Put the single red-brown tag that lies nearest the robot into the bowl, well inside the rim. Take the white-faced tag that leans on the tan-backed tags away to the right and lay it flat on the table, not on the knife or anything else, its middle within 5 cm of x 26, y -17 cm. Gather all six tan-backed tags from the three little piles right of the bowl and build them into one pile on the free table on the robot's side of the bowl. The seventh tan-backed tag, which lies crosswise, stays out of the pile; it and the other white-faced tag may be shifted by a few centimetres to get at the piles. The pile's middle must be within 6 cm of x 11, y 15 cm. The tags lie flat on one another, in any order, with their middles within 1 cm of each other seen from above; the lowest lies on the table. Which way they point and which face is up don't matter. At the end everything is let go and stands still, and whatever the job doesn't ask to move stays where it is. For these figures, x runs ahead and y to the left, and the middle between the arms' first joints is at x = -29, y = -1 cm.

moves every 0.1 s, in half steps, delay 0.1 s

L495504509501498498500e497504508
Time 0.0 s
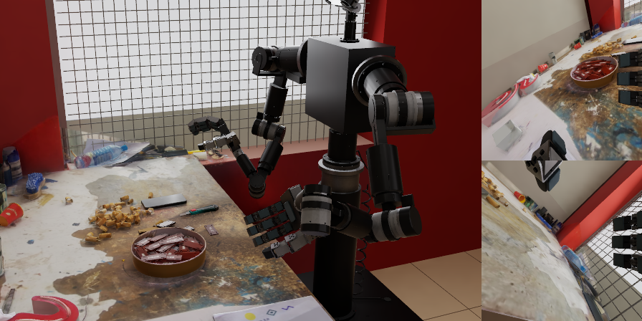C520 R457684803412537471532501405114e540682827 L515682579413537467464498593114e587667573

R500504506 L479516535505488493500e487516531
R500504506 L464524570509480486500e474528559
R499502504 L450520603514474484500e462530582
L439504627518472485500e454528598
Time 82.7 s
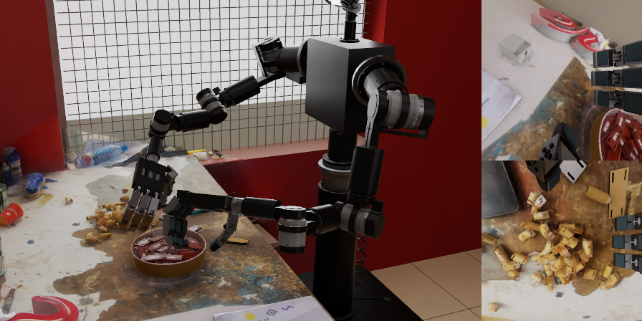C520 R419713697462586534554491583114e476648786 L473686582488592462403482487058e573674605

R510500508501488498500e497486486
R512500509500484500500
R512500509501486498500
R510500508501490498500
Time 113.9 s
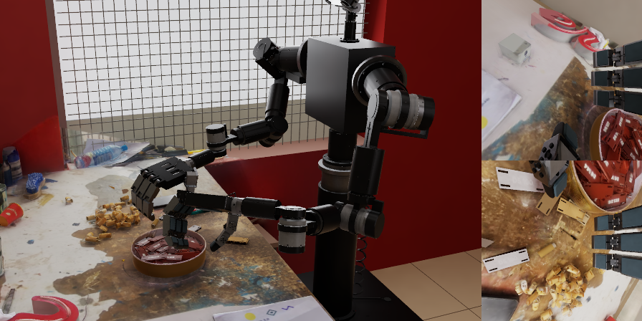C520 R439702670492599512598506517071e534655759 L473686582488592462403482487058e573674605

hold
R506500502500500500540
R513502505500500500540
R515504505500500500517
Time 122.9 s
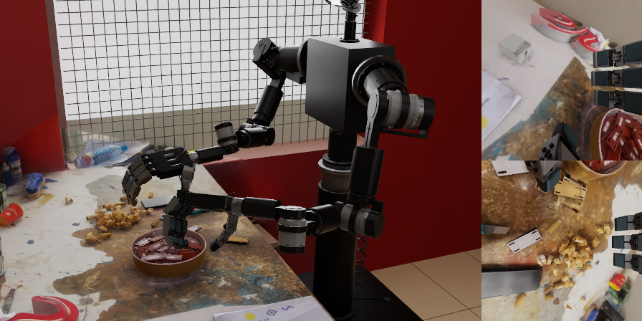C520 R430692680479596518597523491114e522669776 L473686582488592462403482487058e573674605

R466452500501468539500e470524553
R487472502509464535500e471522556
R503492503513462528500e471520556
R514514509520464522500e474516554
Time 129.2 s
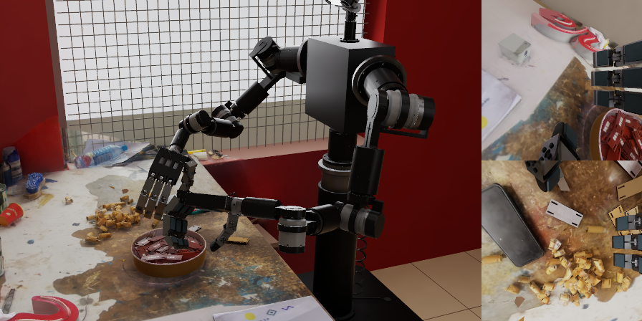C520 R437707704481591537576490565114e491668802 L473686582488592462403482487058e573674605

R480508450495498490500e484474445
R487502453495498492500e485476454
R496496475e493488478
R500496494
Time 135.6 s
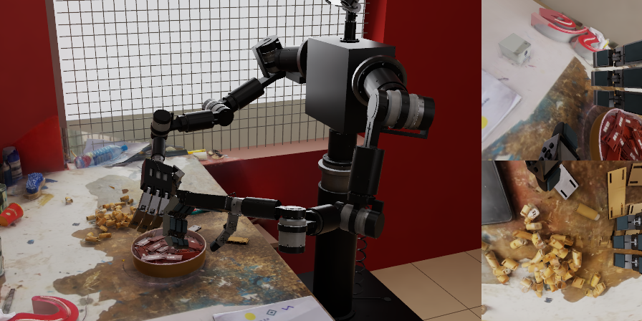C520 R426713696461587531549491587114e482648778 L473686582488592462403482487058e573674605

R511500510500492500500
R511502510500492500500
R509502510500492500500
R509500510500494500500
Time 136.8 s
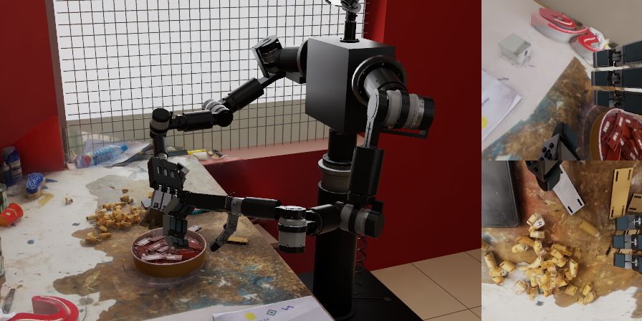C520 R430713700457586526537491592114e482650781 L473686582488592462403482487058e573674605

R503500503
R505500504500496500500
R505502504
R505500504
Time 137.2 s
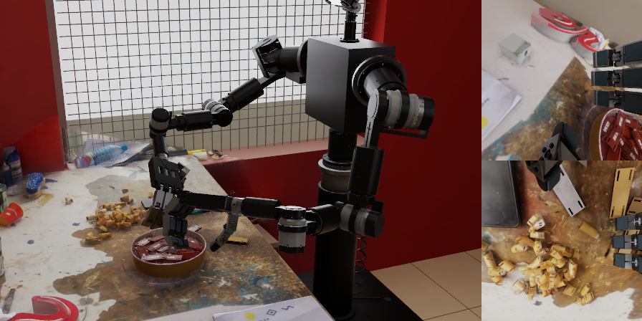C520 R431713700456586525535491593114e481650781 L473686582488592462403482487058e573674605

R505500504500498500500
R505502504500496500500e498494495
R503500503e498492493
R505500504503496499500
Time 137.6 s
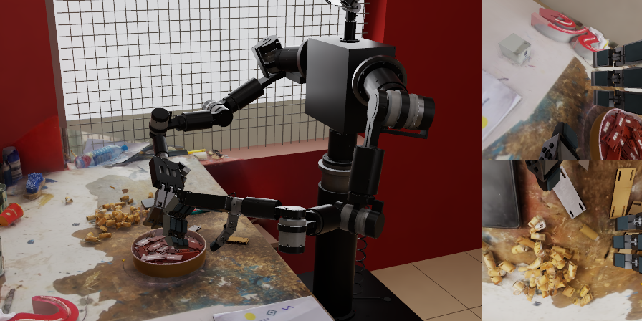C520 R431713702456586524534491594114e481650781 L473686582488592462403482487058e573674605

R505502504
R503502503
hold
hold
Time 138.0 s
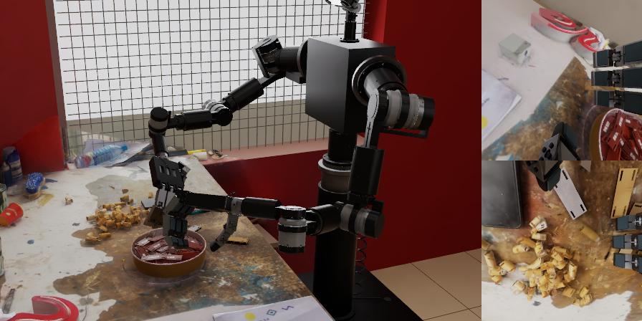C520 R432713702455586524533491594114e482650781 L473686582488592462403482487058e573674605

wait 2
R512500509500498500500
R522500515
R525504518500496500500
R519504513
R519502513
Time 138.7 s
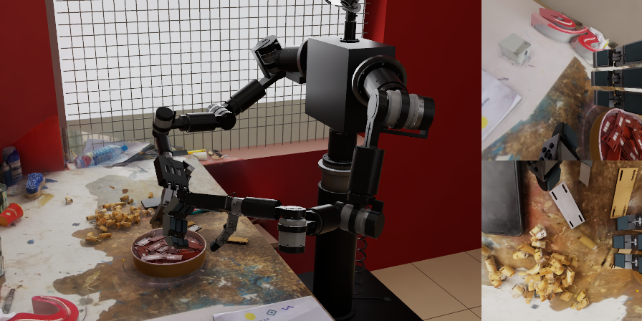C520 R436713704455586523530491595114e486655783 L473686582488592462403482487058e573674605

R524502515
R526504516501502498500
R526504516
R517502511
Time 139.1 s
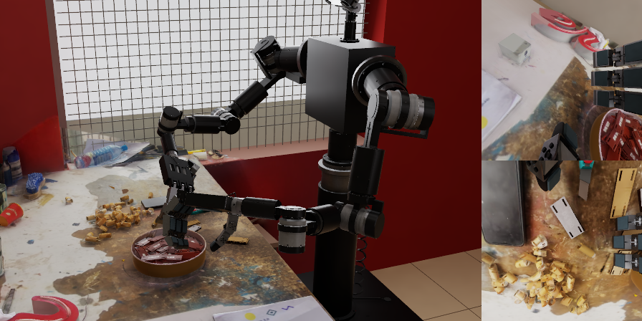C520 R441713707456587523531491594114e490660786 L473686582488592462403482487058e573674605

R517502511
R521502514500502500500
R526504516
R526504516500502500500
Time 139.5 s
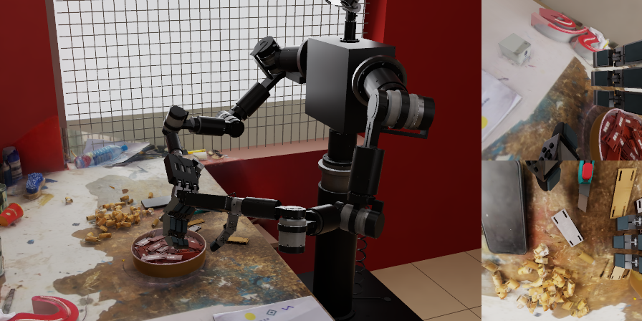C520 R445713710456587524532491594114e494664789 L473686582488592462403482487058e573674605

R519502511
R520502509502502501500
R523502513
R526504516500502500500
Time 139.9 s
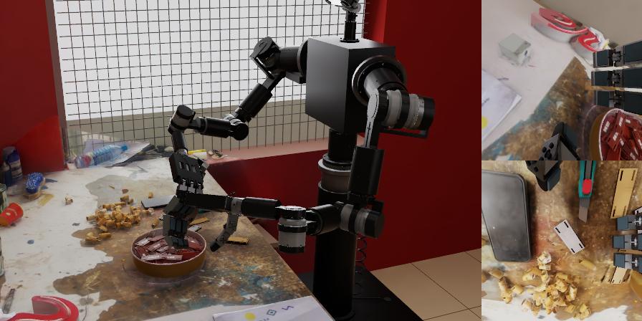C520 R449713712456586525534491594114e498668792 L473686582488592462403482487058e573674605

R527502514
R517502511
R519502511500502500500
R523502513
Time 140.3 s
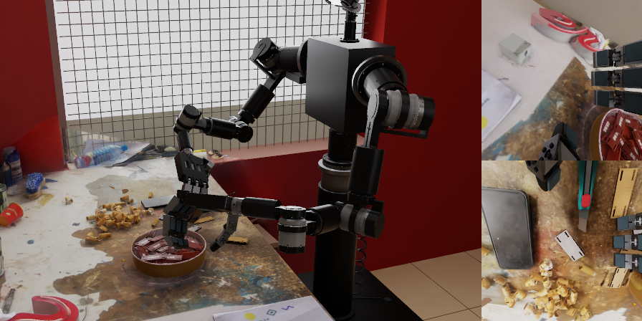C520 R453713715456586525535491593114e503671795 L473686582488592462403482487058e573674605

R527504514501502498500
R527502514
R518502509
R518502509502502501500
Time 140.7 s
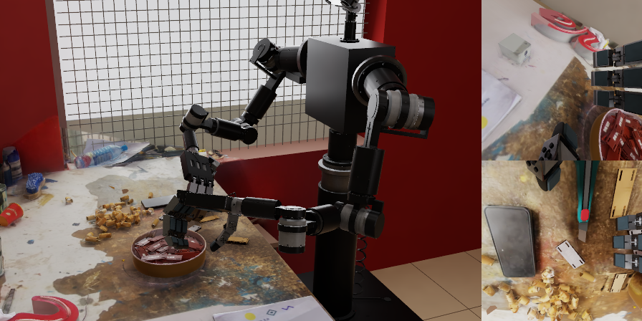C520 R458713717457587525536491593114e508674798 L473686582488592462403482487058e573674605

R525500513
R527502514
R527502514500502500500
R520502509
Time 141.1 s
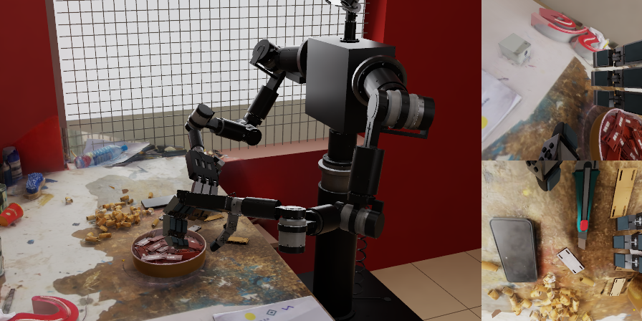C520 R463713720457586526538491592114e512676800 L473686582488592462403482487058e573674605

R520504509
R523502513500502500500
R529502515
R528502512
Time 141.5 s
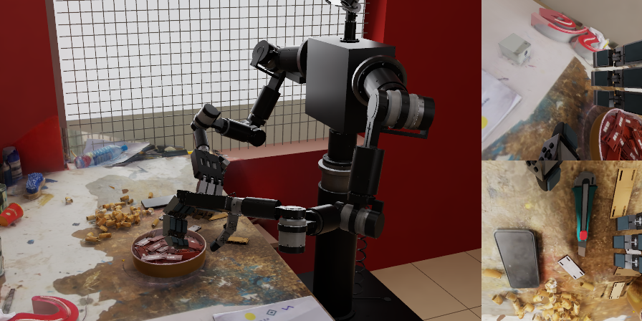C520 R467713722457586526539491592114e516677802 L473686582488592462403482487058e573674605

R518502509501502498500
R516500508
R520500509
R520502509
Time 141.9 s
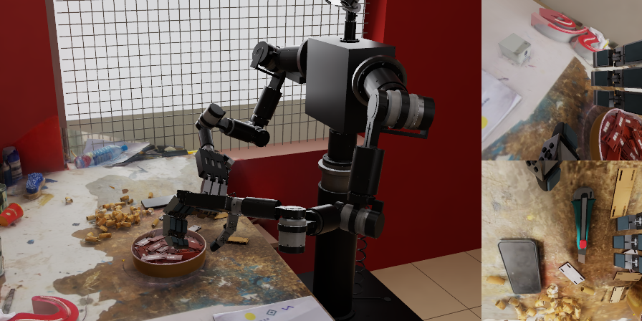C520 R471713724458587527540491591114e520679805 L473686582488592462403482487058e573674605

R518502509500502500500
R518502509
R516502508
R512502507
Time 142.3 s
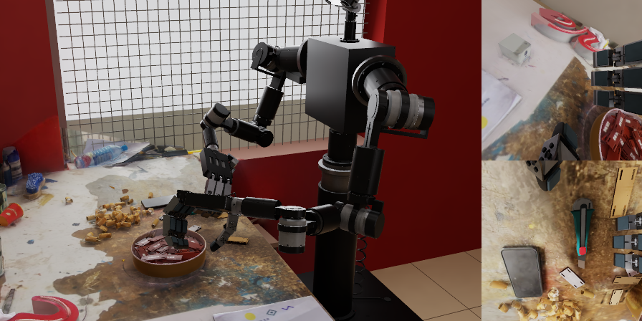C520 R475713725458586527541491591114e524680806 L473686582488592462403482487058e573674605

R511500504
R511500504
R511502506500502500500
R509502505
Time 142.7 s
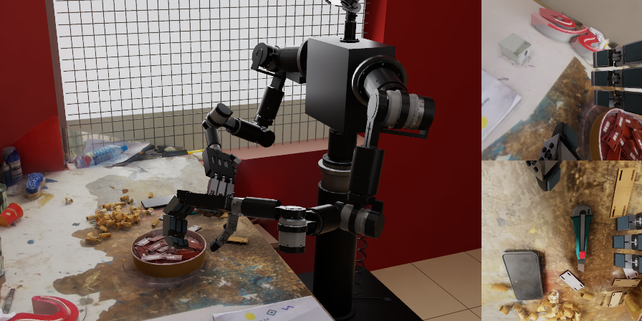C520 R477713726458587527541491591114e526680808 L473686582488592462403482487058e573674605

R509500503
R509500503
R508502503
R506502502
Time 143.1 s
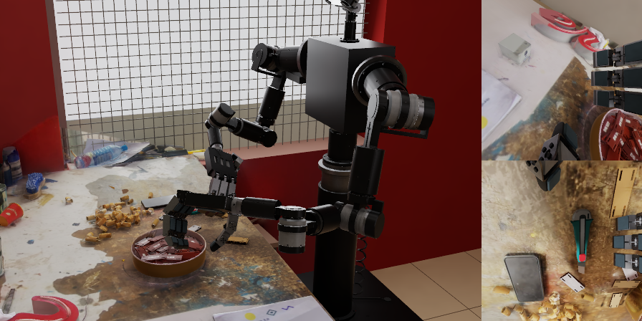C520 R478713727458586527542491591114e527680808 L473686582488592462403482487058e573674605

R508500503
R507500505
R505502504
R506502502
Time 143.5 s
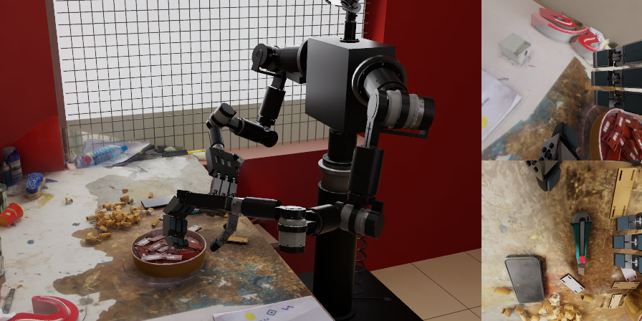C520 R479713727458587527542491591114e528680809 L473686582488592462403482487058e573674605

R506500502
R506500502
R506502502
R505502504
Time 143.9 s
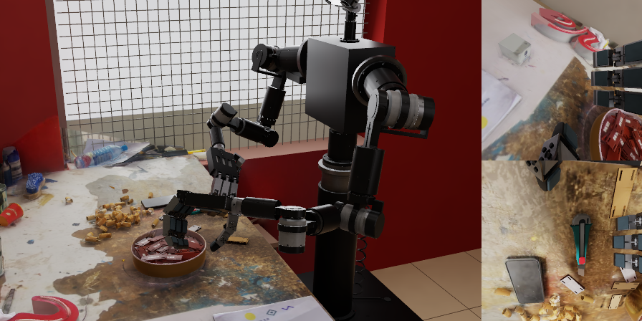C520 R480713727458586527542491591114e529680809 L473686582488592462403482487058e573674605

R507500505500502500500
R508500503
R506502502
hold
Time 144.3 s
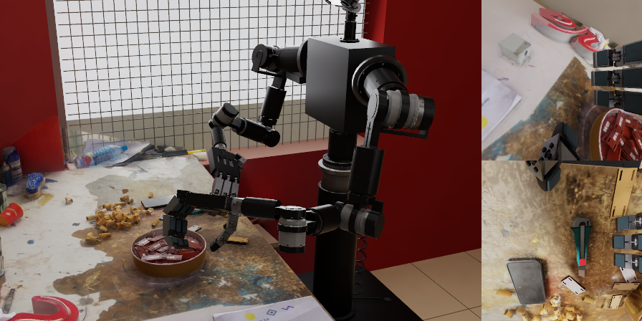C520 R481713728458586528542492590114e531681810 L473686582488592462403482487058e573674605

hold
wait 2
R512500507
R521500512503498499500
R518502509
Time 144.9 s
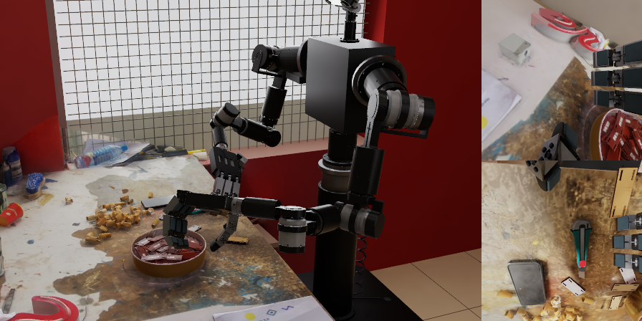C520 R483713729458586528542491590114e532681811 L473686582488592462403482487058e573674605

R516502508
R519502511
R520502509501498498500
R514500507
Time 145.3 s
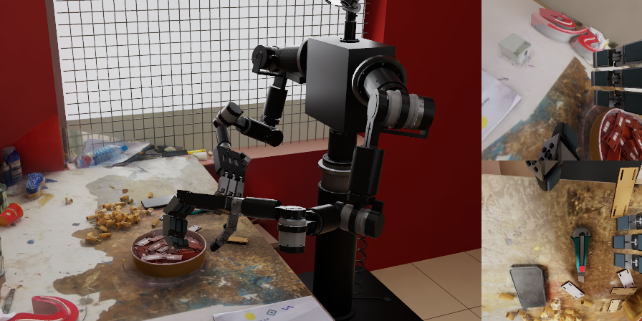C520 R486713731458586528541491591114e534681813 L473686582488592462403482487058e573674605

R509500505
R504502501
hold
hold
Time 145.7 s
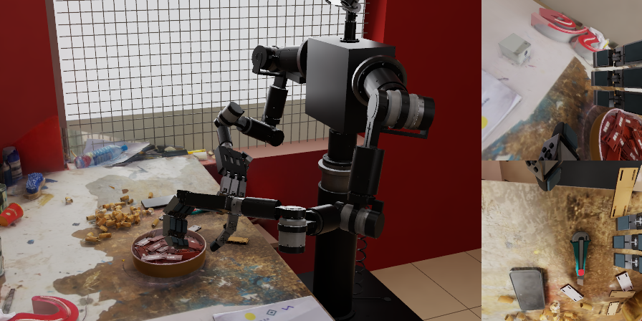C520 R487713731458587528541491591114e535681813 L473686582488592462403482487058e573674605

R494498498
R489496496
R491498497
R494474498
R498448499
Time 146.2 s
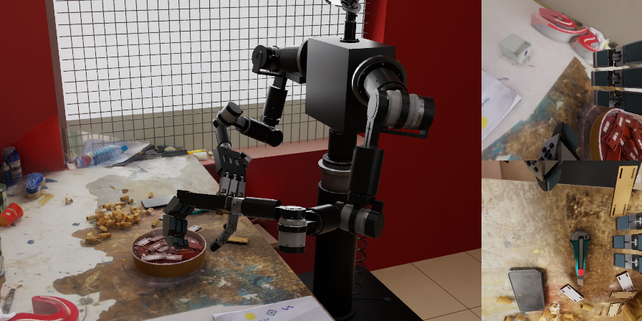C520 R487712731460587529541489591114e533681812 L473686582488592462403482487058e573674605

R498464499
R498490499
hold
hold
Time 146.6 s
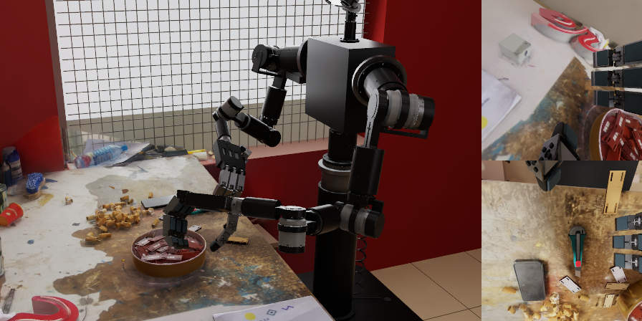C520 R486706730459587528541490591114e531681810 L473686582488592462403482487058e573674605

hold
R500476500499500502460
R500450500500500500460
R498466499500500500480
R496490499499500502473
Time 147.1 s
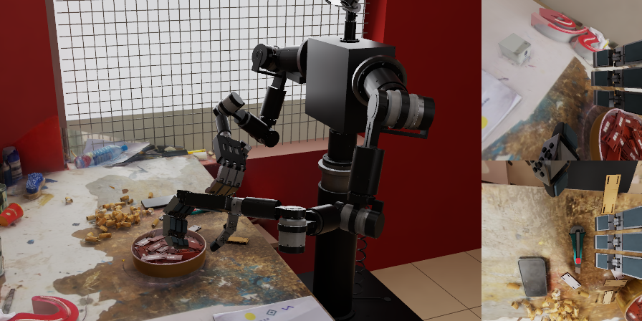C520 R486700730459587528541490591043e529680809 L473686582488592462403482487058e573674605

R500500500500500500506
hold
hold
hold
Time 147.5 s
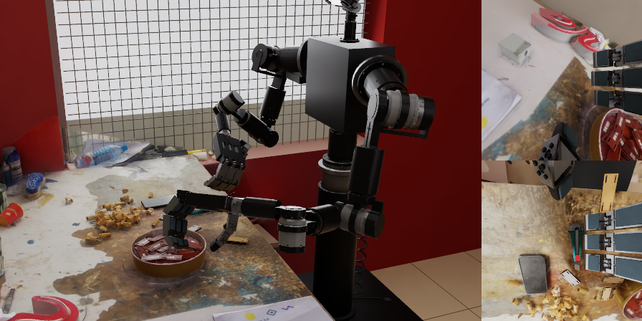C520 R486700731459587528541490591049e528680808 L473686582488592462403482487058e573674605

hold
R504502495500494500500e497500501
R518510481497482501500e486500497
R533520463496466501500e475498493
R547528453494454498500e460496488
R554530451493446495500e450492486
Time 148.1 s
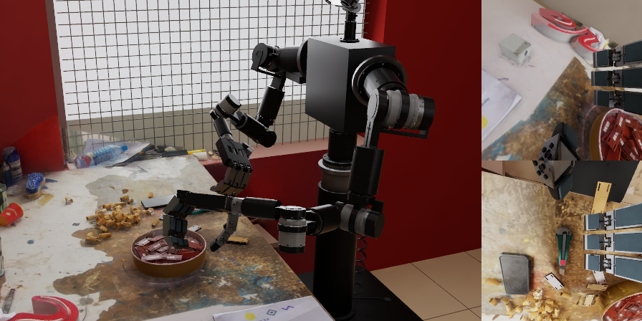C520 R493705724454587516519492598049e524680807 L473686582488592462403482487058e573674605

R557530459491444495500e443490486
R553528466488446493500e443488488
R545524476486452491500e443486488
R533516484487460489500e448484490
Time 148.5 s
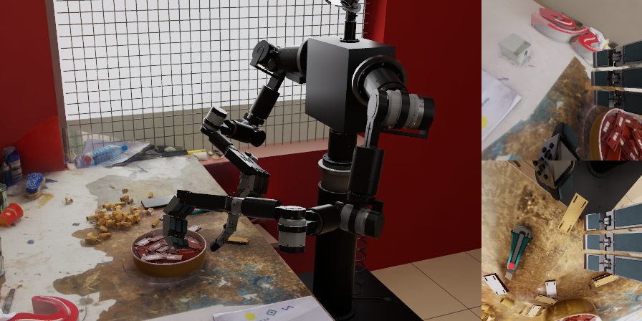C520 R504711716456589490479501598049e513677804 L473686582488592462403482487058e573674605

R522510491487470489500e454486492
R513504494488480491500e467488497
R507502498493488495500e480492497
Re492496497
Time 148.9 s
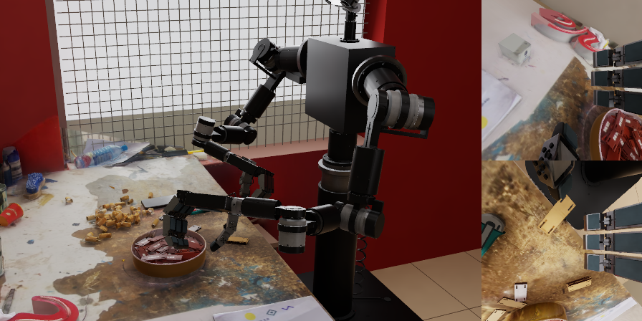C520 R508713715464590476463510592049e506675803 L473686582488592462403482487058e573674605

hold
hold
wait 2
R497518501e497500501
R492554504e494500504
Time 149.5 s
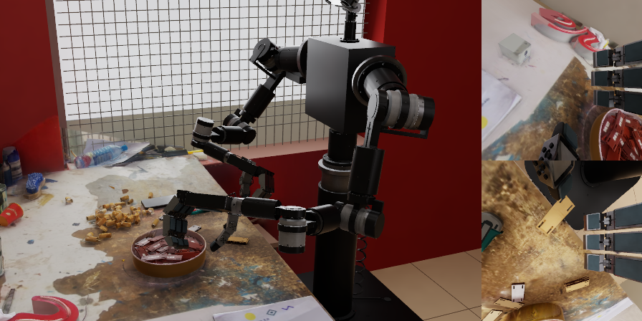C520 R508714715465590475462511592049e505675803 L473686582488592462403482487058e573674605

R491562507e494500506
R496530505e497500503
R500504500
hold
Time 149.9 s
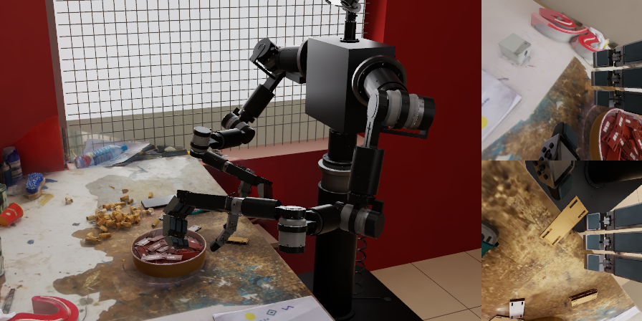C520 R506722716465590476462510592049e504675804 L473686582488592462403482487058e573674605

hold
hold
R501498498500502500476
R501496496500500500476
R499496496
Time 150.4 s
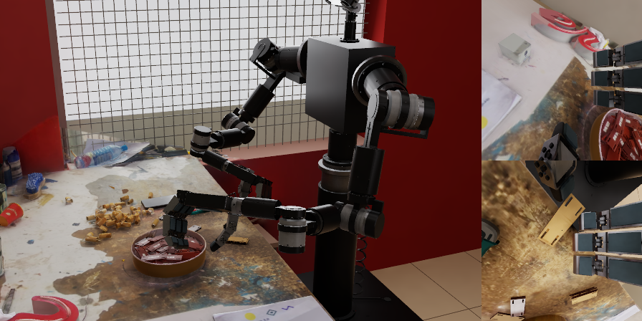C520 R506722715464590476463510592025e504675803 L473686582488592462403482487058e573674605

hold
hold
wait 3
R500480500
R500460500
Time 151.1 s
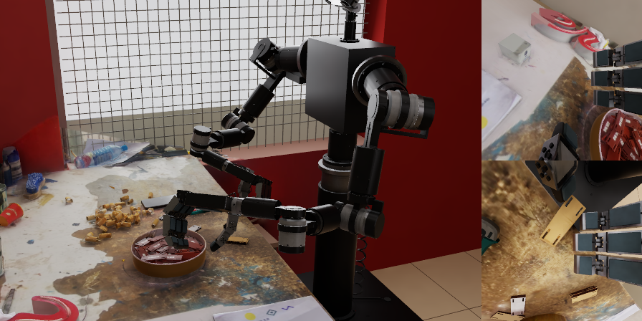C520 R506720715465591476463509592024e503674803 L473686582488592462403482487058e573674605

R479450492
R459448485
R470470489
R491492497
